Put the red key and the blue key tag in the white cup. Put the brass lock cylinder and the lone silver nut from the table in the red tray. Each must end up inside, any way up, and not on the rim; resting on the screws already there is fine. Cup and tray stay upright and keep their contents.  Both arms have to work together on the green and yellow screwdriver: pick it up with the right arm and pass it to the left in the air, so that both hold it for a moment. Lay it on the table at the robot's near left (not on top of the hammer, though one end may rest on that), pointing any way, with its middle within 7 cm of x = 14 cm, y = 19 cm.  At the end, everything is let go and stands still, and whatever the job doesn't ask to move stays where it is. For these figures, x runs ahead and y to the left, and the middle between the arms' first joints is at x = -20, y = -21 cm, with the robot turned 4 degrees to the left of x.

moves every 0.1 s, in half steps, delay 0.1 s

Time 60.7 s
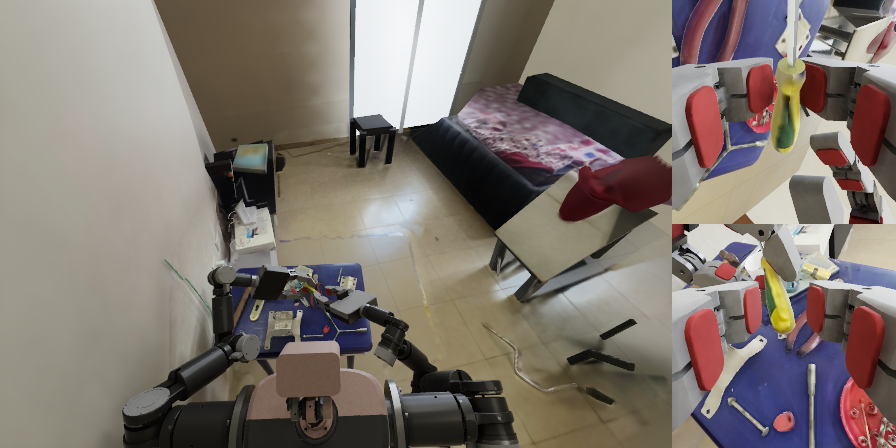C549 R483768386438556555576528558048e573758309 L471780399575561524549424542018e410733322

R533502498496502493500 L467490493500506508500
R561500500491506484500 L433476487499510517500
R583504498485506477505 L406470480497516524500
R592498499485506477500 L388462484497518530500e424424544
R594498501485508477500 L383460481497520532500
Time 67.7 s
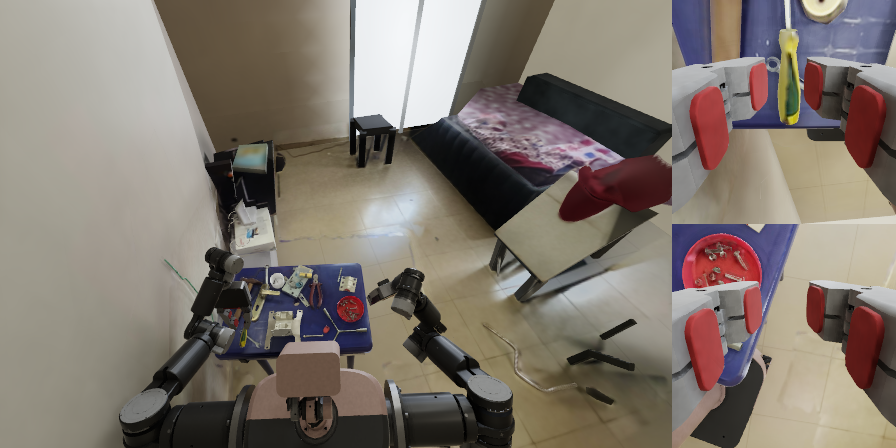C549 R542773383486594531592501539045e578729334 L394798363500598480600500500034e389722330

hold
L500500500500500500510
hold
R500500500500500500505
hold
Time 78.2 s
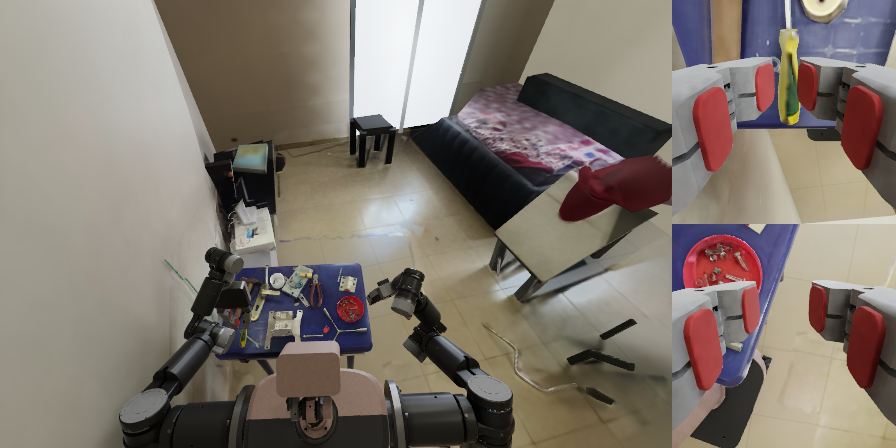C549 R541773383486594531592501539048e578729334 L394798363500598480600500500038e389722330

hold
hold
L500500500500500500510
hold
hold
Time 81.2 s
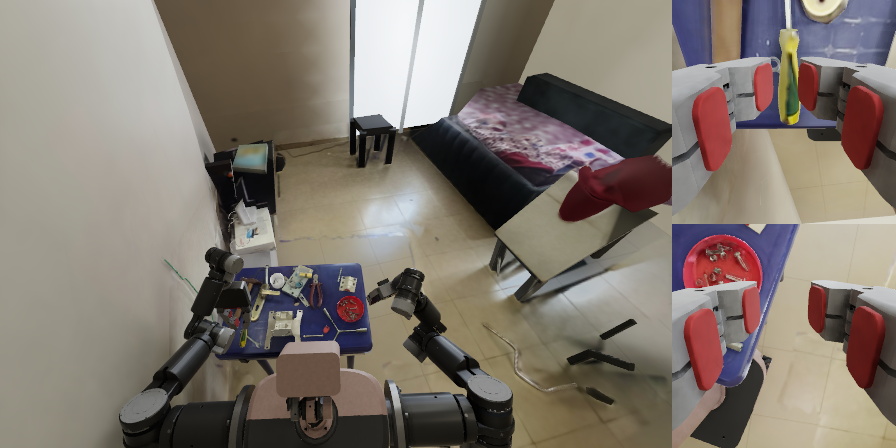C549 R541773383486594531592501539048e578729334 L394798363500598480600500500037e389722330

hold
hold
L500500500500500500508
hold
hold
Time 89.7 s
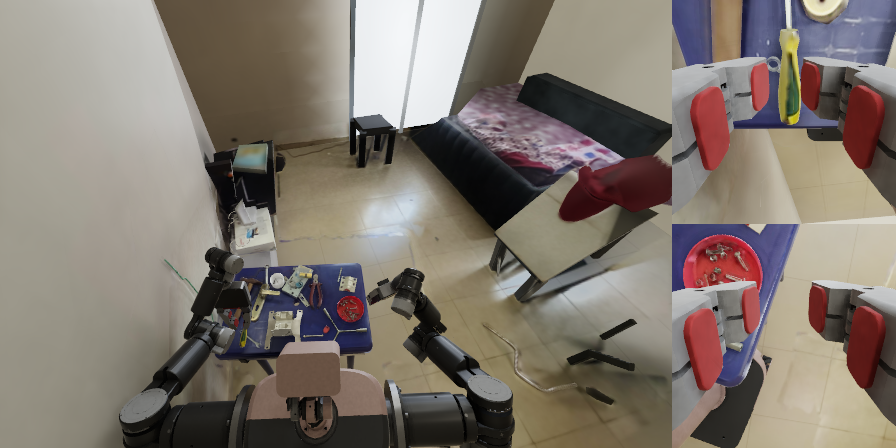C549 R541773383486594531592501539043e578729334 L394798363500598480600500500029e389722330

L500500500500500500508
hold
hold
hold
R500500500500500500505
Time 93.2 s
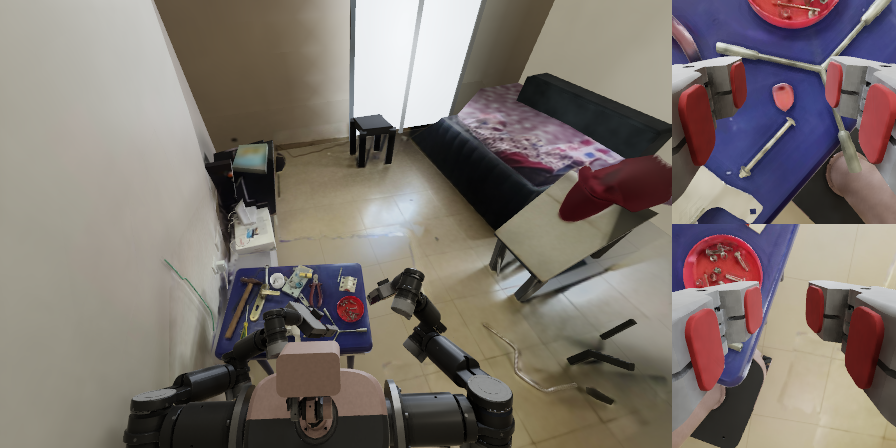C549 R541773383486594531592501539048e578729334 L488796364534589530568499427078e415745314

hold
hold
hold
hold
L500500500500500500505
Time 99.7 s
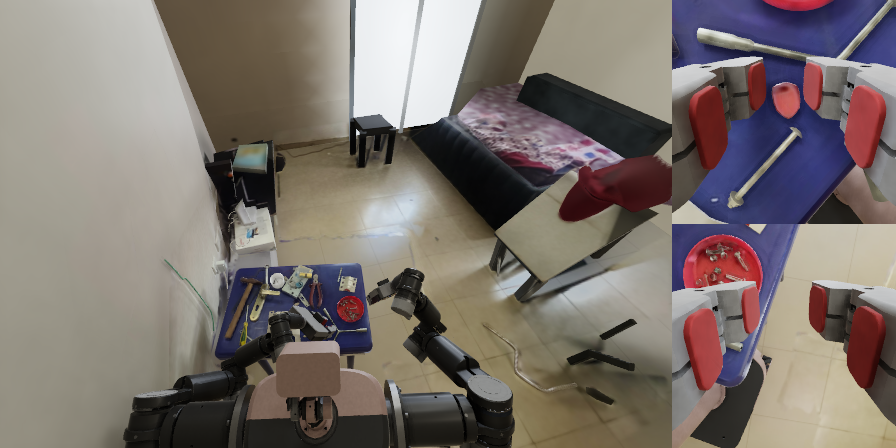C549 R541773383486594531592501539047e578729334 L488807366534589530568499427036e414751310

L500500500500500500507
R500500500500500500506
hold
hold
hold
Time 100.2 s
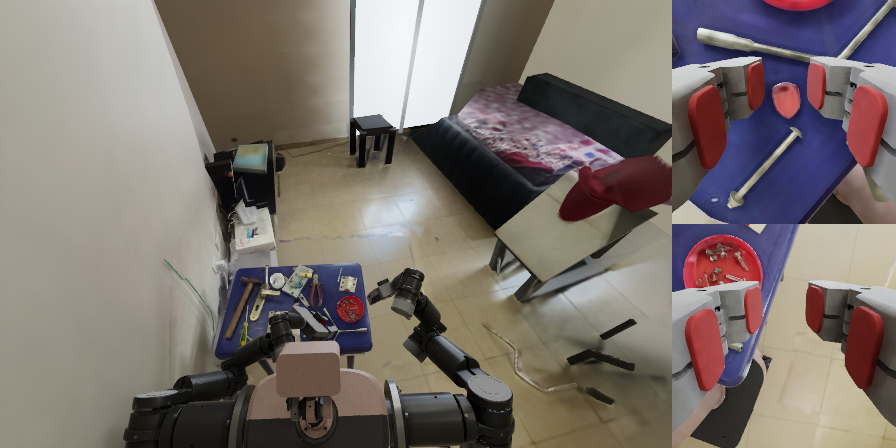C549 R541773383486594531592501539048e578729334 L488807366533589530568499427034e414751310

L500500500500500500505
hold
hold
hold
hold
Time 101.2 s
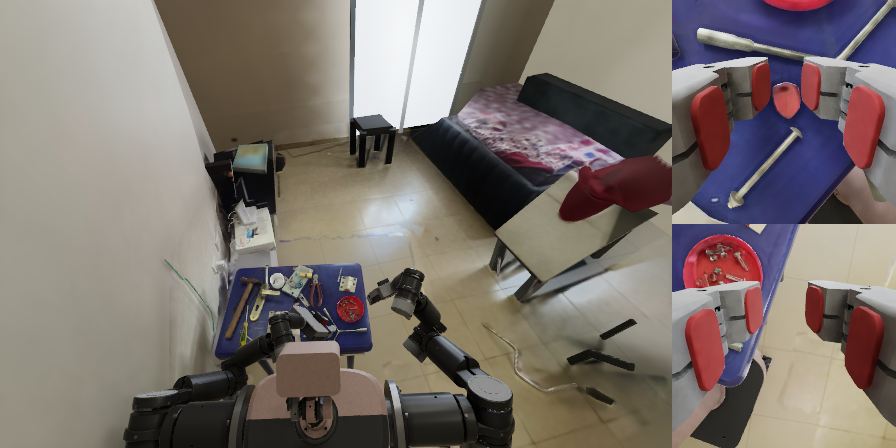C549 R541773383486594531592501539048e578729334 L488807366533589530568499427043e414751310

hold
hold
L500500500500500500506
hold
hold
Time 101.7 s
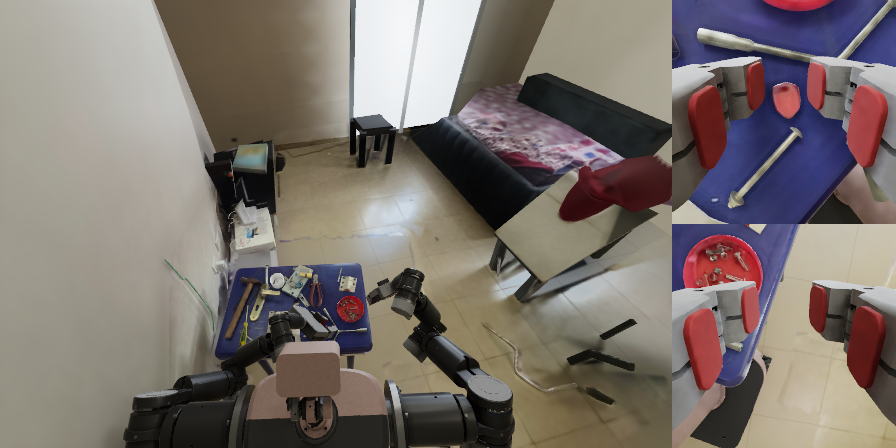C549 R541773383486594531592501539048e578729334 L488807366533589530568499427038e414751310

L500500500500500500505
hold
hold
L500500500500500500506
hold
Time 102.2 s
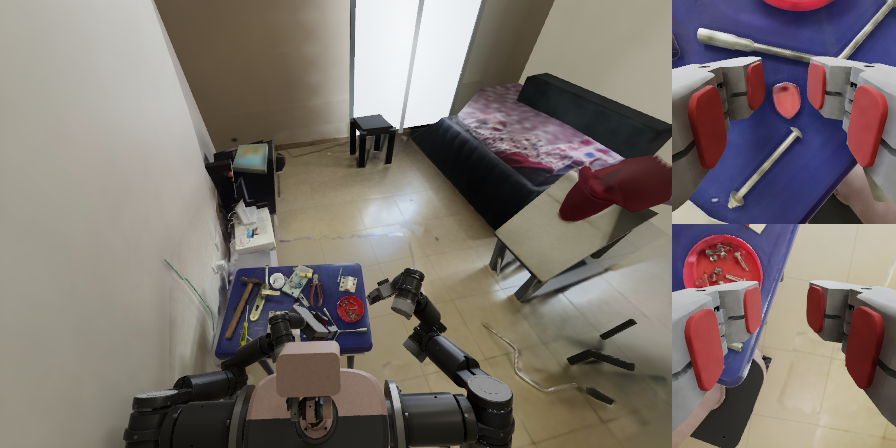C549 R541773383486594531592501539045e578729334 L488807367533589530568499427042e414751310

hold
L500500500500500500506
hold
R498500501500500500505
L500500500500500500506
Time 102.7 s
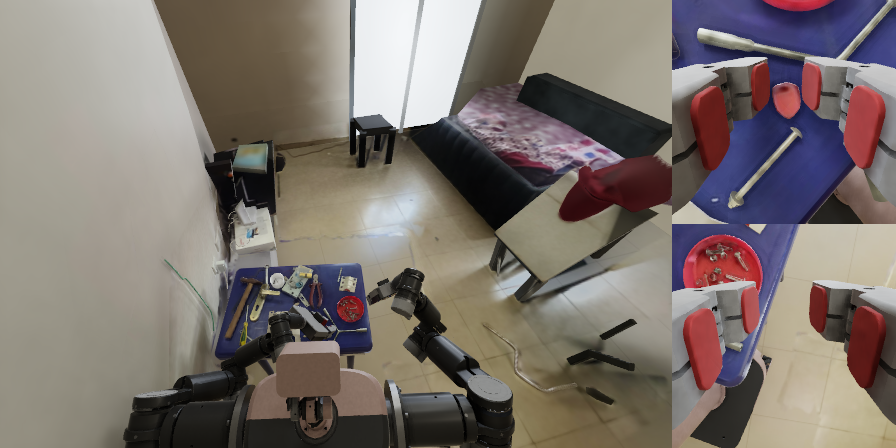C549 R541773383486594531592501539048e578729334 L488807367533589530568499427038e414751310

hold
R500500500500500500505
L500500500500500500506
hold
hold
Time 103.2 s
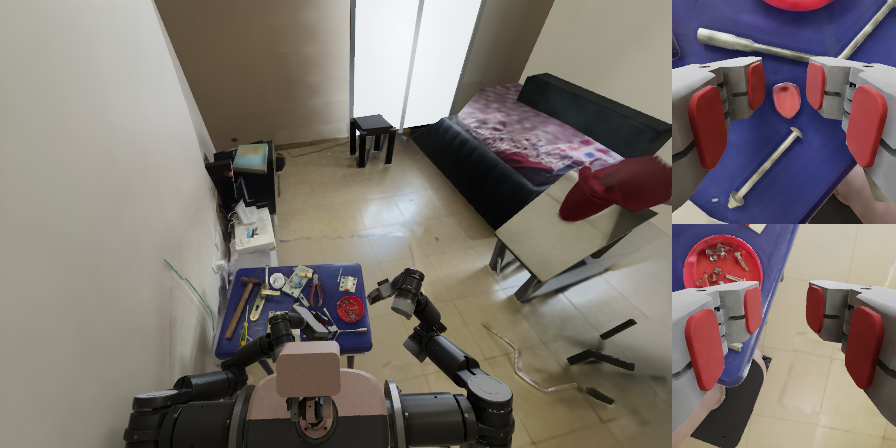C549 R541773383486594531592501539046e578729334 L488807367533589530568499427032e414751310

L500500500500500500508
L502500499
L502502501
R500500500500500500505 L502502501500500500508
L502502501
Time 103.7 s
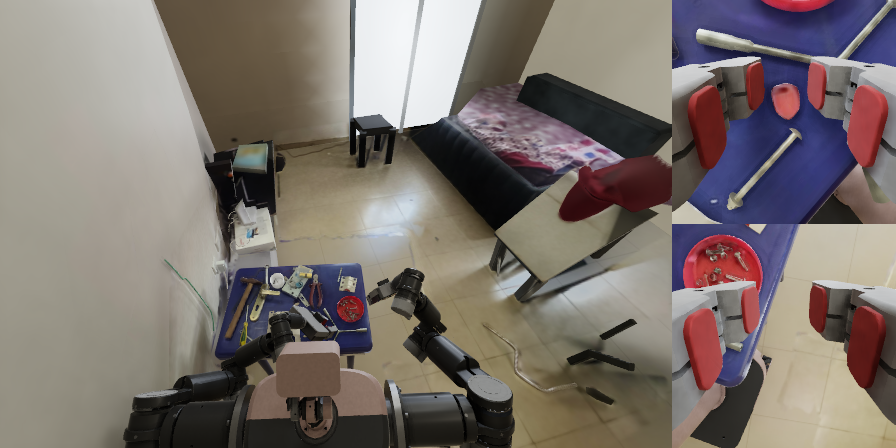C549 R541773383486594531592501539048e578729334 L489807367533589530568499427039e414751309

L502502501
R500500500500500500505 L500504500500500500509e510504491
Le509506489
L502504499
hold
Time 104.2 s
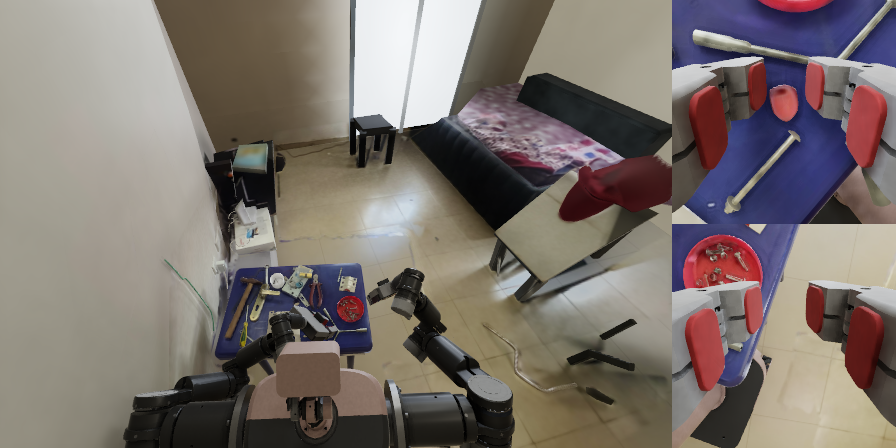C549 R541773383486594531592501539046e578729334 L489808367534589530568499427041e415751308

hold
L500500500500500500506
L500498500
R500500500500500500505
L500502500500500500494
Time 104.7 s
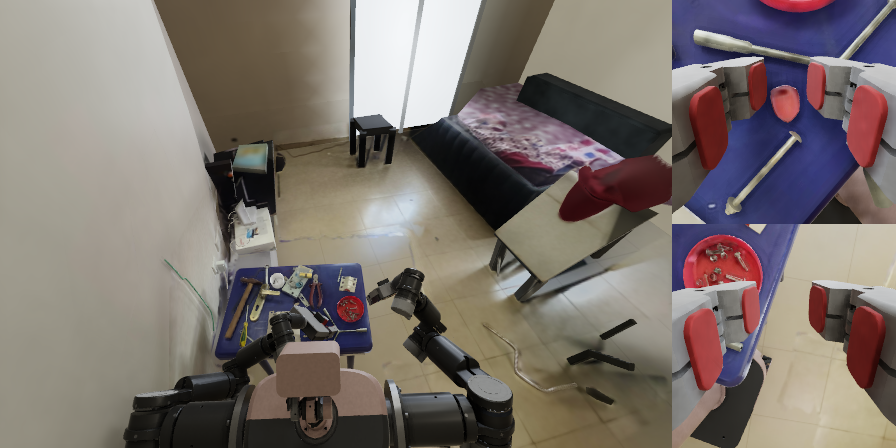C549 R541773383486594531592501539048e578729334 L489808367534589530568499427040e415752308

L500506500500500500493
L499504498
L499502498500500500506
hold
hold
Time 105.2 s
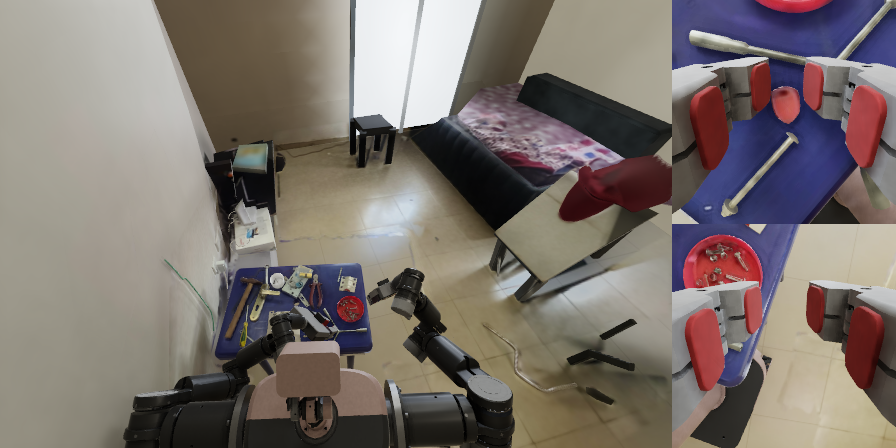C549 R541773383486594531592501539043e578729334 L490808366534589530568498427032e415752308

R500500500500500500505
hold
hold
R500500500500500500505
hold
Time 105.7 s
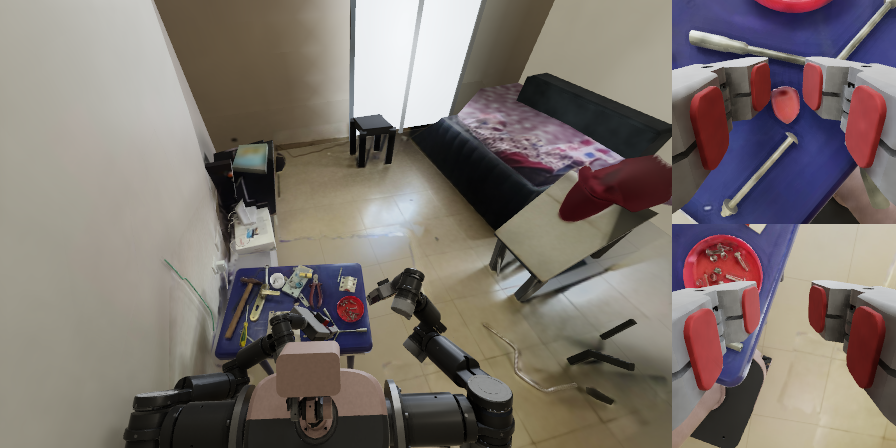C549 R541773383486594531592501539048e578729334 L490808366534589530568498427032e415752308

hold
hold
hold
hold
hold
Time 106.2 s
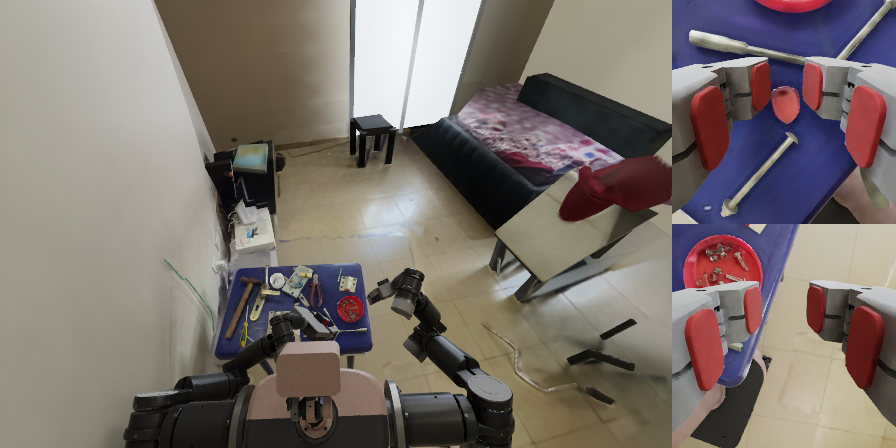C549 R541773383486594531592501539045e578729334 L490808366534589530568498427032e415752308

hold
hold
hold
R500500500500500500505
hold
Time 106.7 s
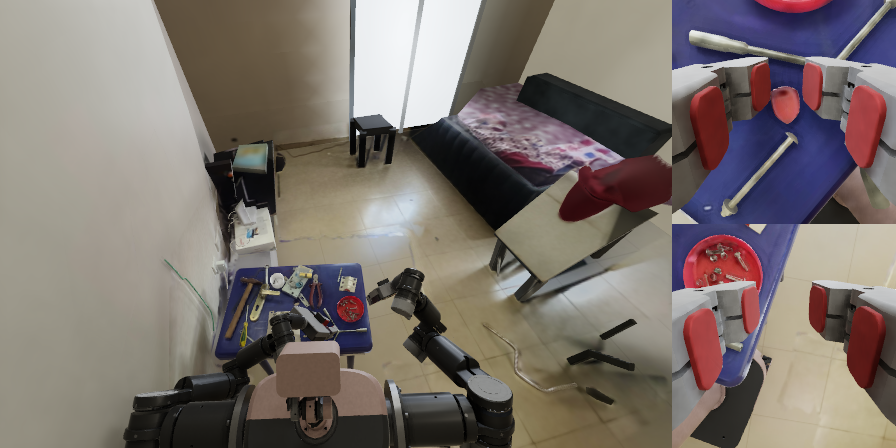C549 R541773383486594531592501539048e578729334 L490808366534589530568498427032e415752308

hold
hold
hold
hold
hold
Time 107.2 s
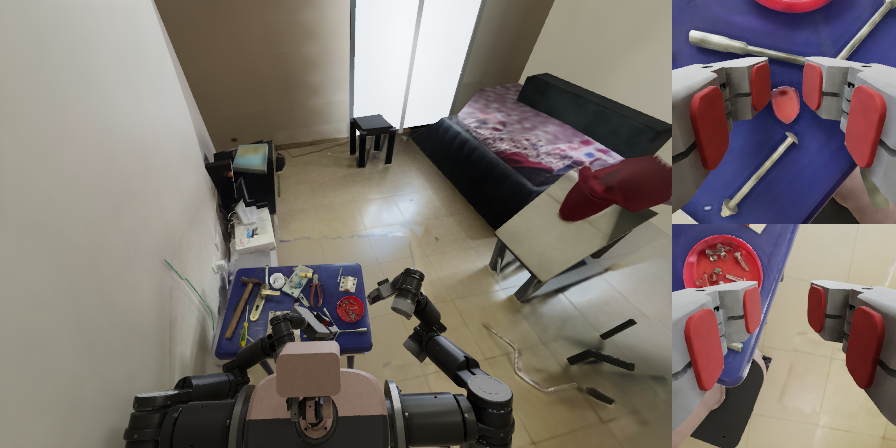C549 R541773383486594531592501539044e578729334 L490808366534589530568498427032e415752308

R500500500500500500505
hold
hold
hold
hold
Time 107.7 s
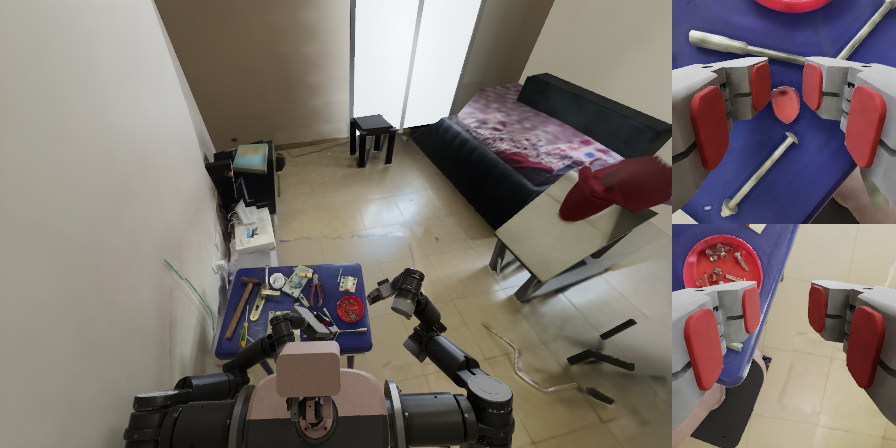C549 R541773383486594531592501539048e578729334 L490808366534589530568498427032e415752308

hold
hold
hold
hold
hold
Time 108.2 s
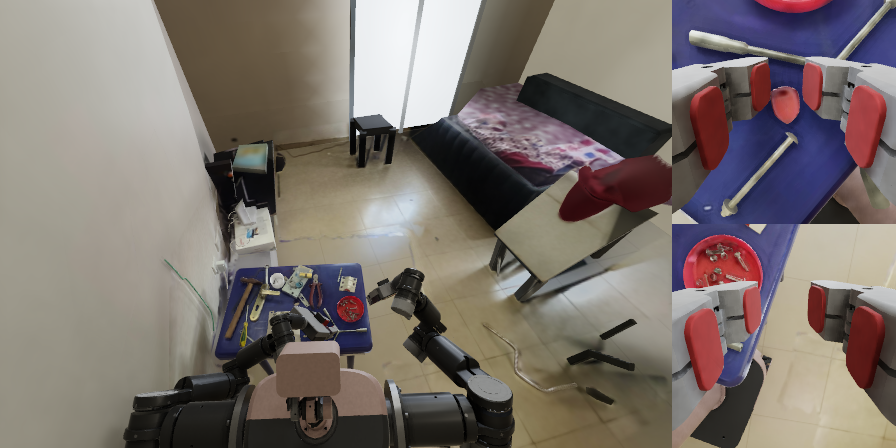C549 R541773383486594531592501539044e578729334 L490808366534589530568498427032e415752308

R502500499500500500506
hold
hold
hold
hold
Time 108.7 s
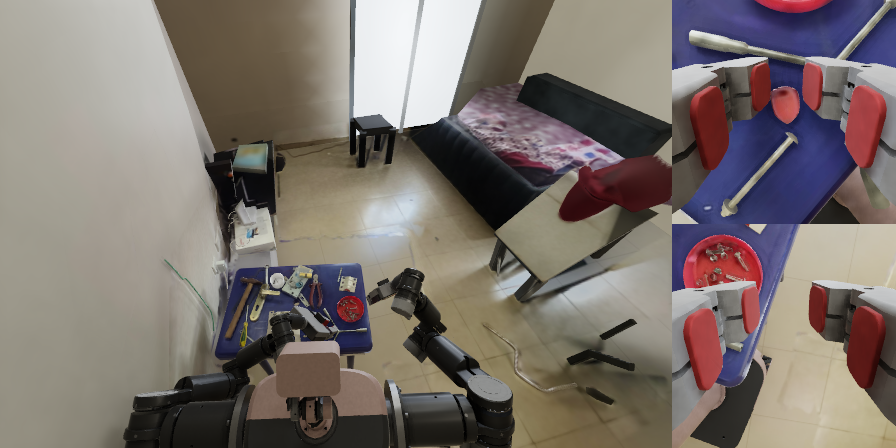C549 R541773383486594531592501539048e578729334 L490808366534589530568498427032e415752308

hold
hold
hold
hold
hold
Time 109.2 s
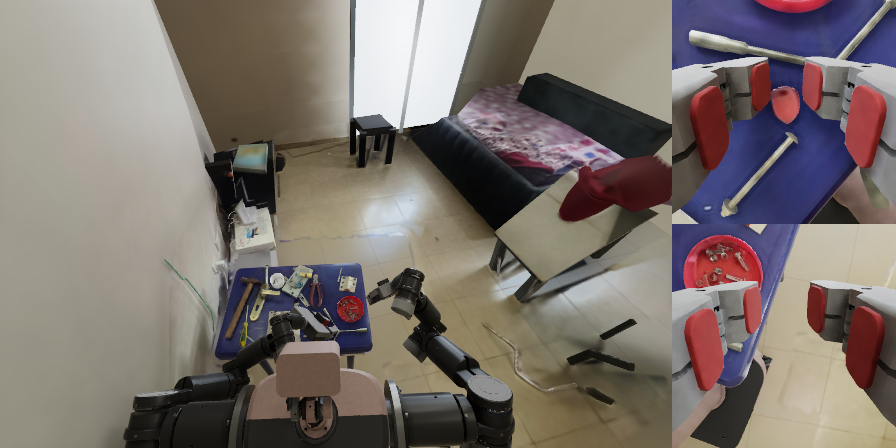C549 R541773383486594531592501539044e578729334 L490808366534589530568498427032e415752308

hold
hold
hold
R498500501500500500505
hold
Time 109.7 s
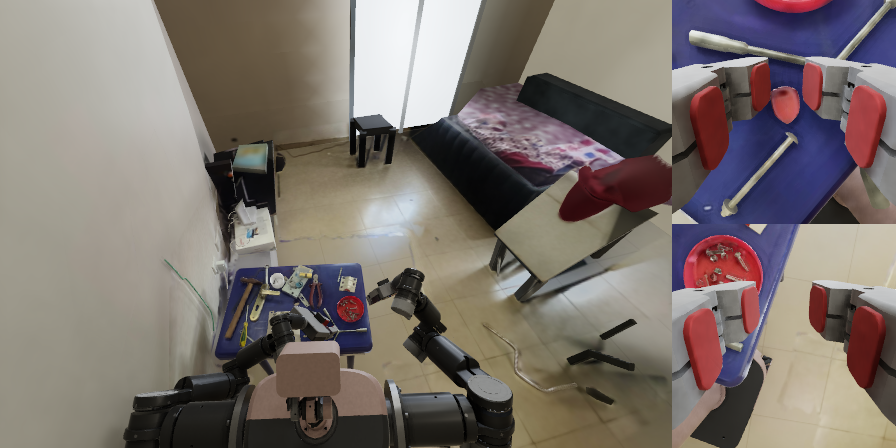C549 R541773383486594531592501539048e578729334 L490808366534589530568498427032e415752308

hold
hold
hold
hold
hold
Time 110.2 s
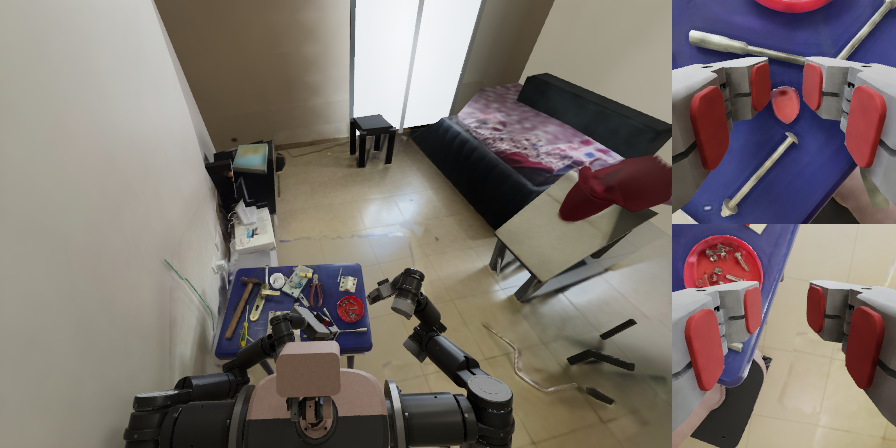C549 R541773383486594531592501539044e578729334 L490808366534589530568498427032e415752308

R500500500500500500505
hold
hold
hold
hold
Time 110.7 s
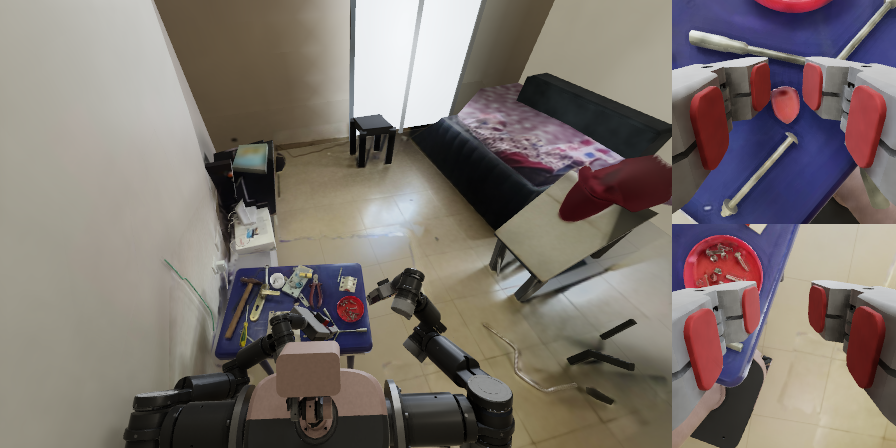C549 R541773383486594531592501539048e578729334 L490808366534589530568498427032e415752308

hold
hold
hold
L500500500500500500489
L499502498500500500489
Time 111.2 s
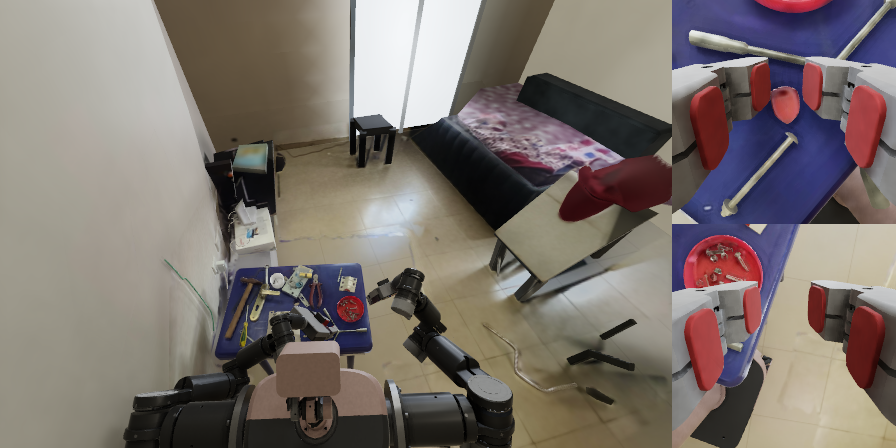C549 R541773383486594531592501539043e578729334 L490808366534589530568498427022e415752308

R500500500500500500505
L500502500
L500502500500500500506
R500500500500500500505
hold
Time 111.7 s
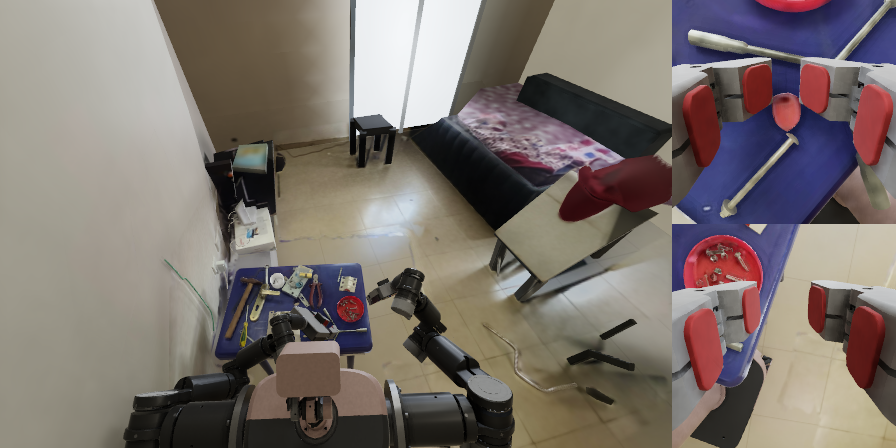C549 R541773383486594531592501539048e578729334 L490808366534589530568499427018e415752308

hold
L500488500
L500474500
L496448507
L492428515
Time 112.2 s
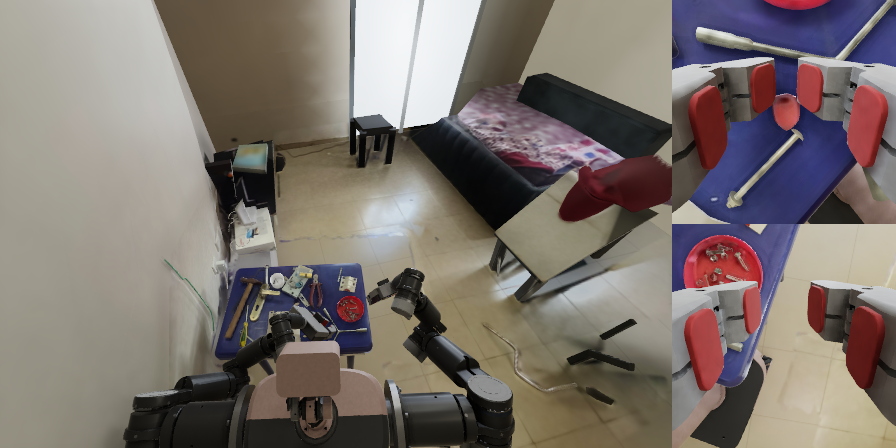C549 R541773383486594531592501539043e578729334 L488804367533590530568499427017e416750309

R500500500500500500505 L494440516
L495462512
L495484506
R500500500500500500505 L499494502
hold
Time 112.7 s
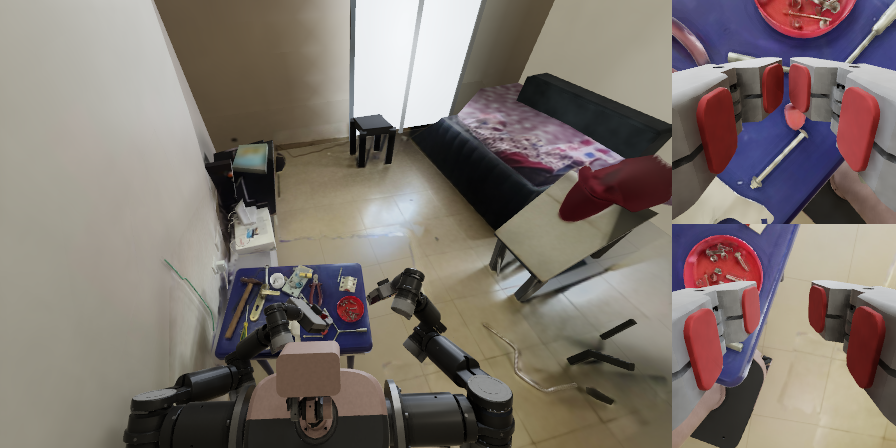C549 R541773383486594531592501539048e578729334 L487795369533589530568499427018e418745313

hold
hold
hold
hold
hold
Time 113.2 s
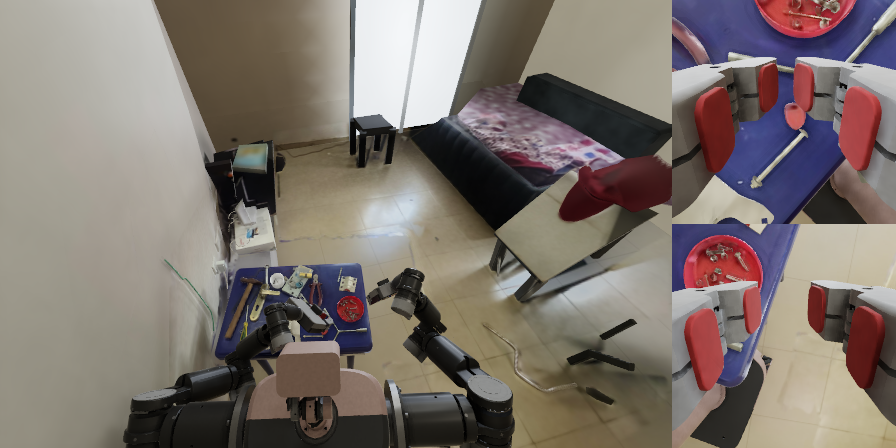C549 R541773383486594531592501539044e578729334 L487795369533589530568499427020e418745313

R500500500500500500505
L500500500500500500505
hold
hold
hold
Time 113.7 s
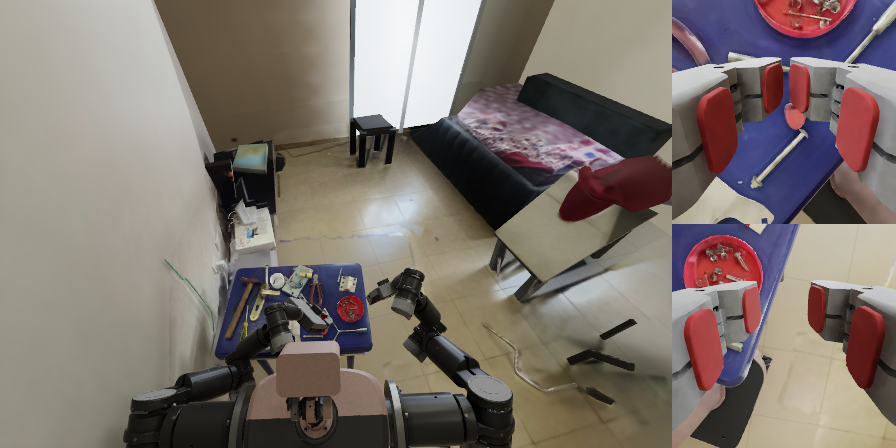C549 R541773383486594531592501539047e578729334 L487795369533589530568499427017e418745313

hold
hold
R500500500500500500505
L500500500500500500505
hold
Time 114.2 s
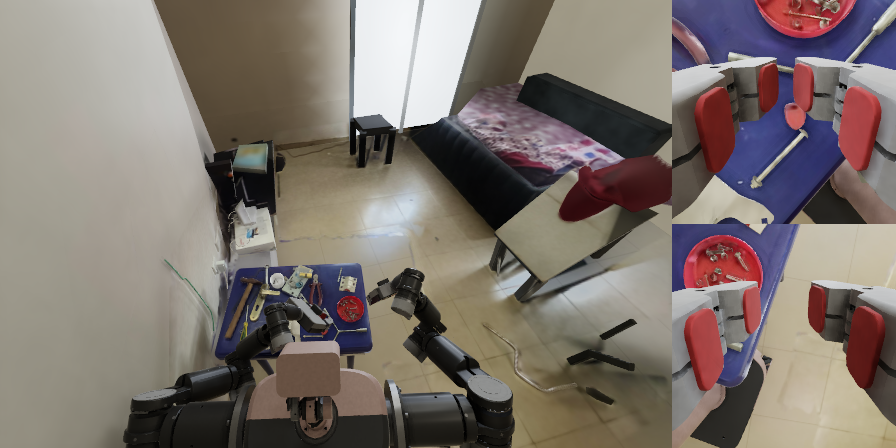C549 R541773383486594531592501539045e578729334 L487795369533589530568499427021e418745313

R500500500500500500506
hold
hold
hold
hold
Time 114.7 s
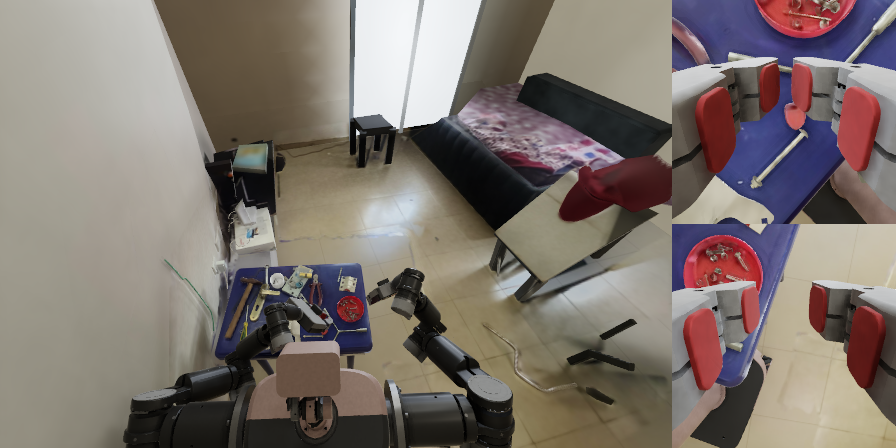C549 R541773383486594531592501539048e578729334 L487795369533589530568499427015e418745313

hold
hold
hold
hold
hold
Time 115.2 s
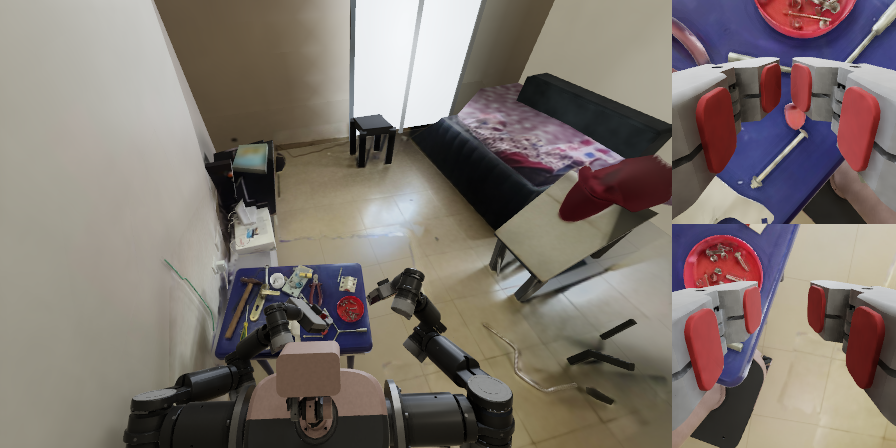C549 R541773383486594531592501539044e578729334 L487795369533589530568499427022e418745313

R500500500500500500505
hold
L500502500500500500505
hold
hold
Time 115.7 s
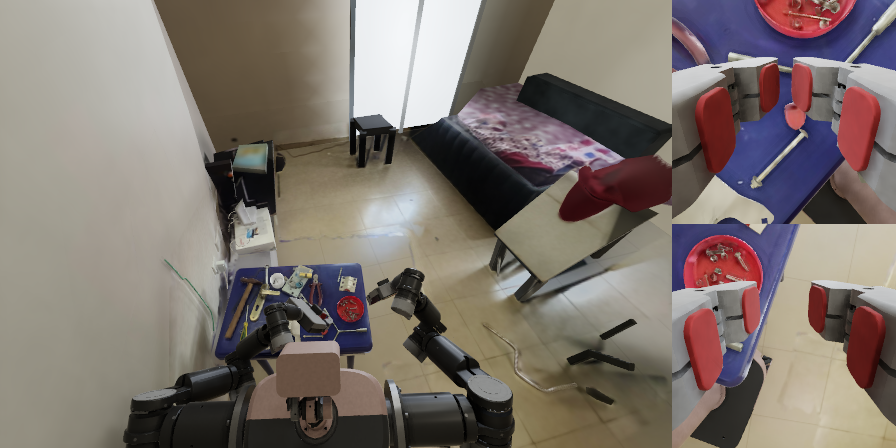C549 R541773383486594531592501539049e578729334 L487795369533589530568499427015e418745313

L500500500500500500505
hold
R500500500500500500505
hold
hold
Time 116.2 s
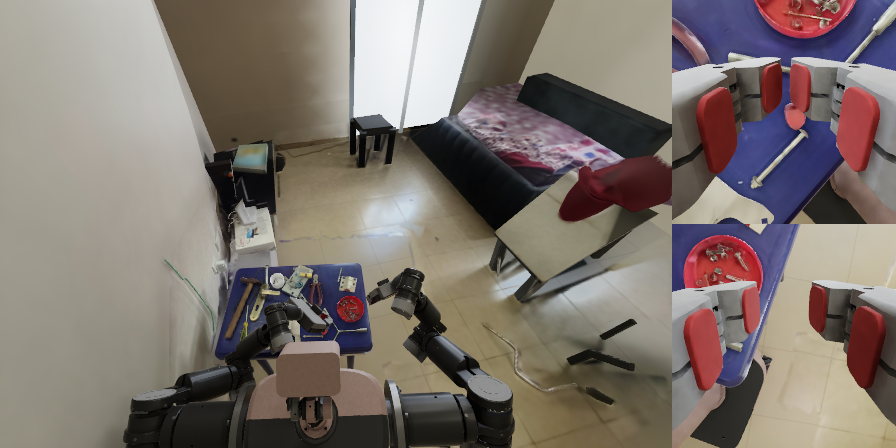C549 R541773383486594531592501539045e578729334 L487795369533589530568499427019e418745313

R500500500500500500505
hold
hold
hold
hold
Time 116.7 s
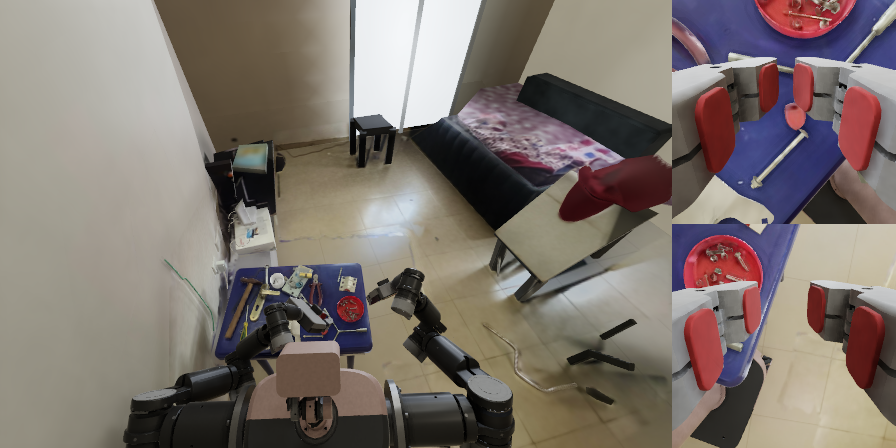C549 R541773383486594531592501539047e578729334 L487795369533589530568499427018e418745313

hold
hold
hold
hold
hold
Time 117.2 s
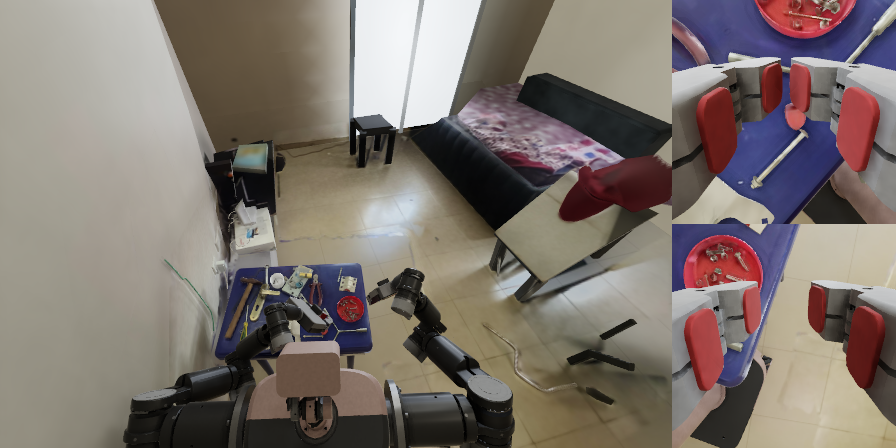C549 R541773383486594531592501539043e578729334 L487795369533589530568499427021e418745313

R500500500500500500505
hold
L500500500500500500505
hold
hold
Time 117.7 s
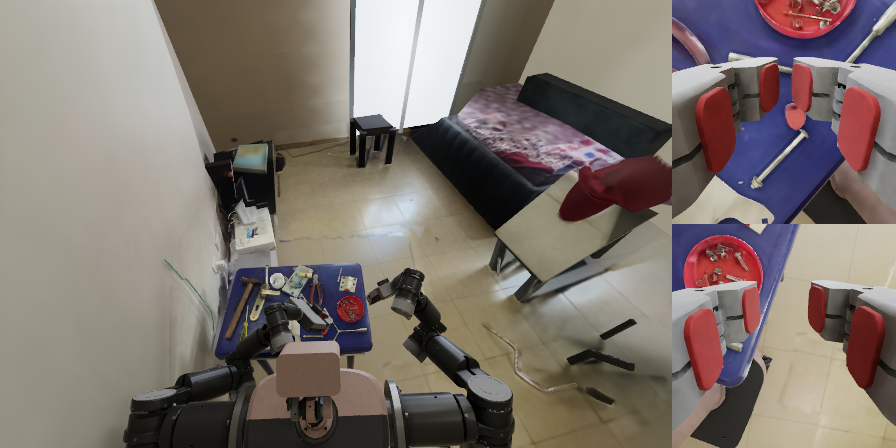C549 R541773383486594531592501539048e578729334 L487795369533589530568499427017e418745313

L500500500500500500505
hold
hold
hold
hold
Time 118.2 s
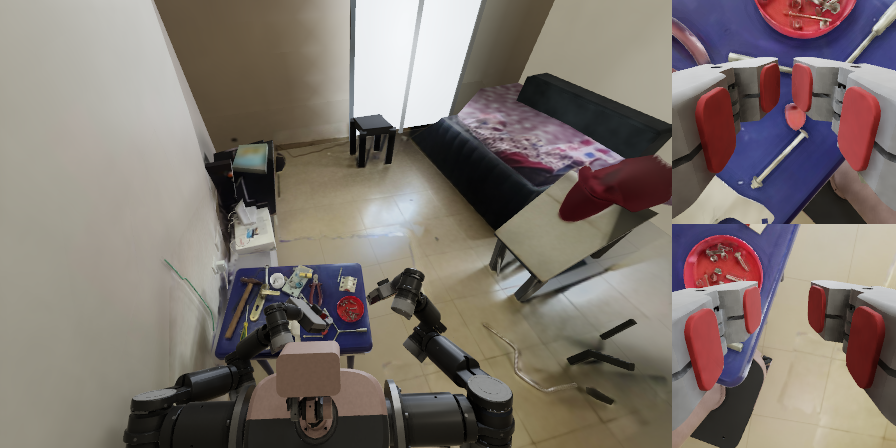C549 R541773383486594531592501539043e578729334 L487795369533589530568499427021e418745313

R500500500500500500505
hold
hold
R500500500500500500505
hold
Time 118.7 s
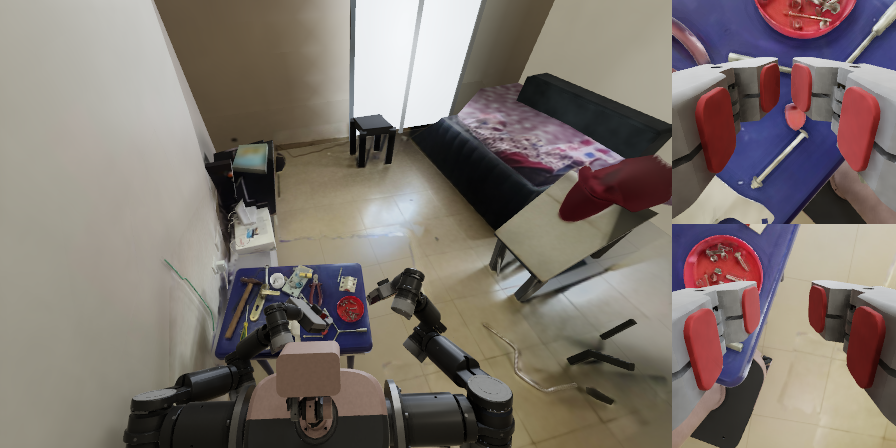C549 R541773383486594531592501539048e578729334 L487795369533589530568499427017e418745313

L500500500500500500505
hold
hold
hold
hold
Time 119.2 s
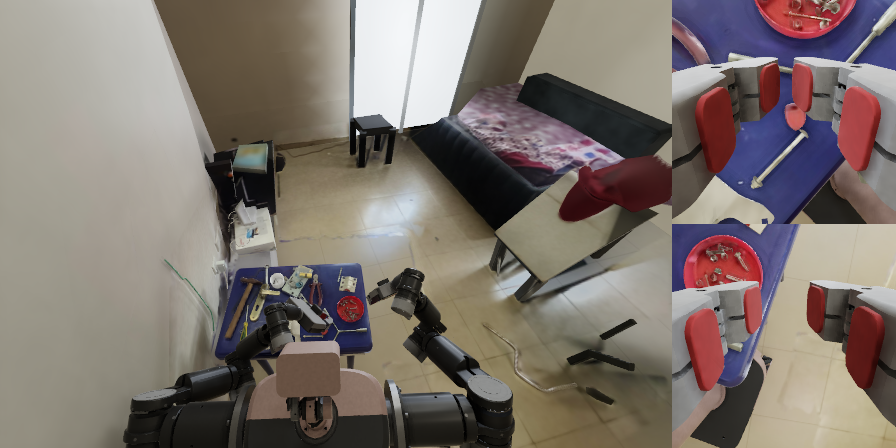C549 R541773383486594531592501539044e578729334 L487795369533589530568499427021e418745313

R500500500500500500505
hold
hold
R500500500500500500505
hold
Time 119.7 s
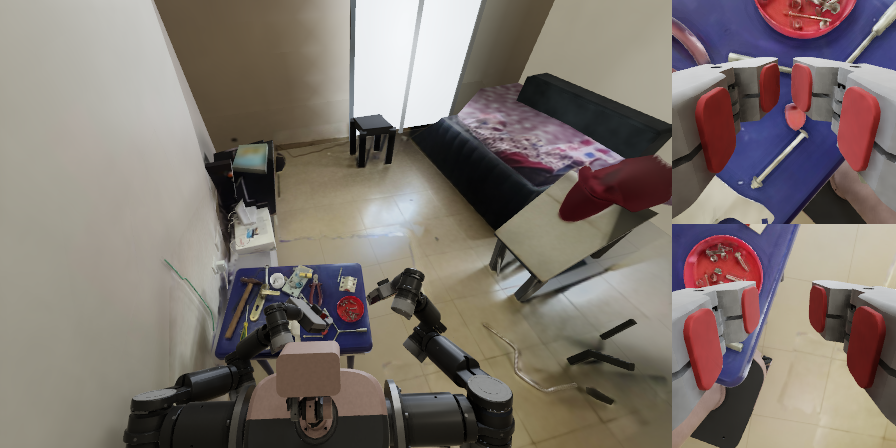C549 R541773383486594531592501539048e578729334 L487795369533589530568499427018e418745313

hold
hold
hold
hold
hold
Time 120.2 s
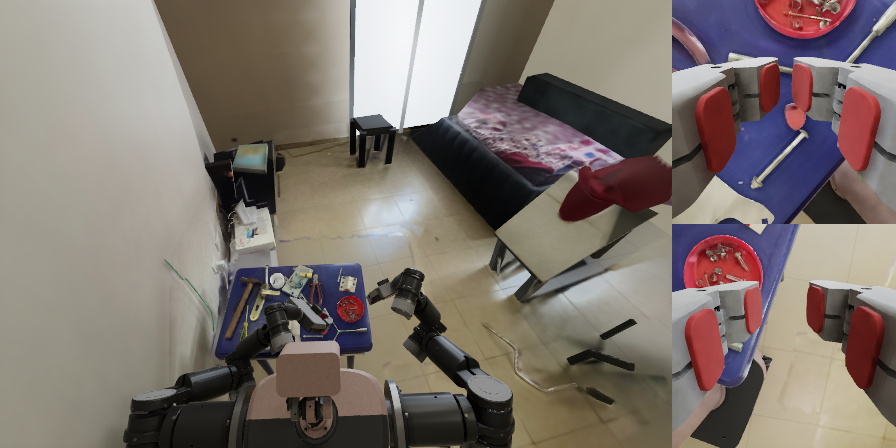C549 R541773383486594531592501539044e578729334 L487795369533589530568499427020e418745313

R500500500500500500505
hold
L500500500500500500505
hold
hold
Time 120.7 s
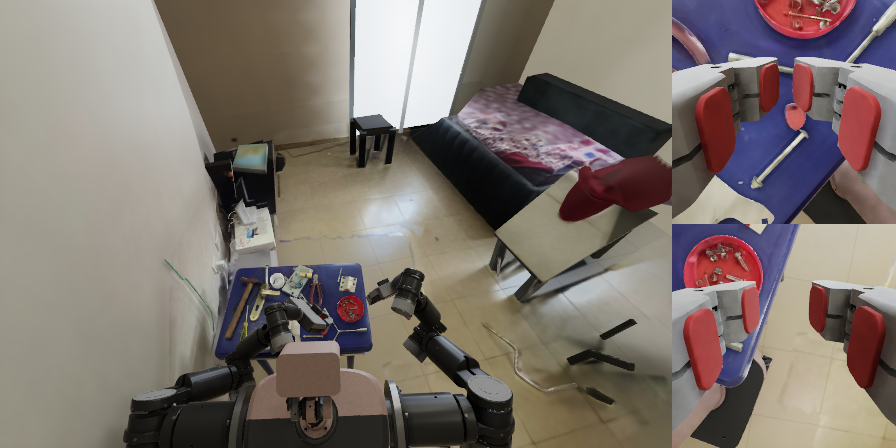C549 R541773383486594531592501539048e578729334 L487795369533589530568499427015e418745313

L500500500500500500505
hold
hold
hold
hold
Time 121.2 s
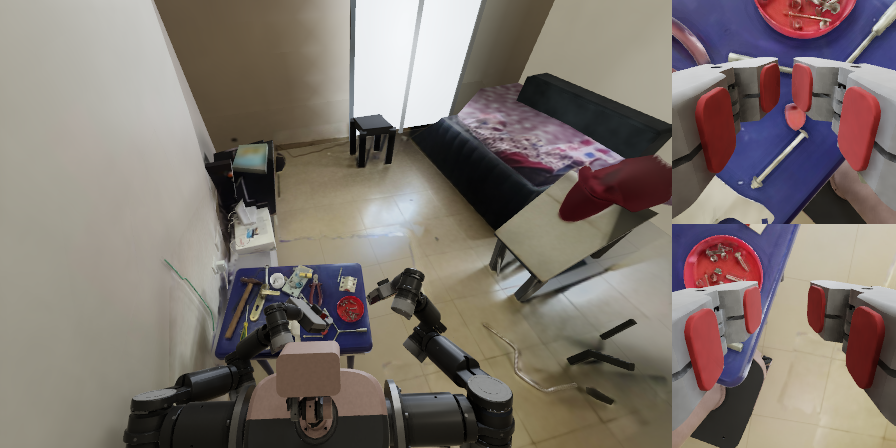C549 R541773383486594531592501540044e578729334 L487795369533589530568499427021e418745313

hold
hold
hold
hold
hold
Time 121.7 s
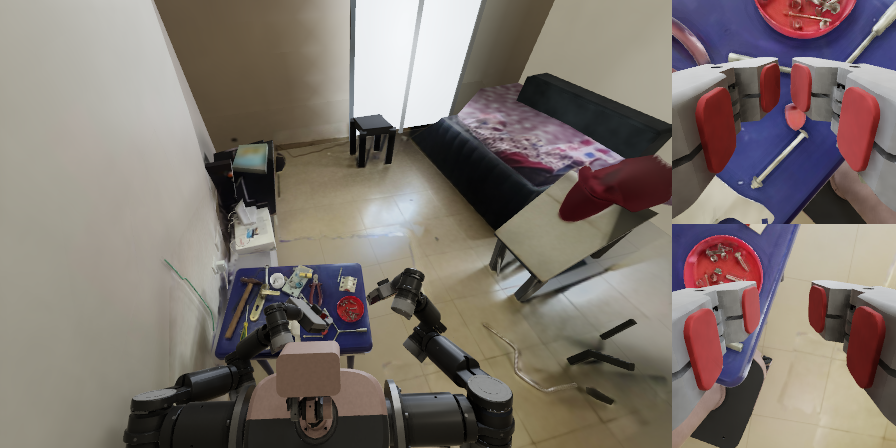C549 R541773383486594531592501540048e578729334 L487795369533589530568499427017e418745313

L500500500500500500505
hold
hold
hold
hold
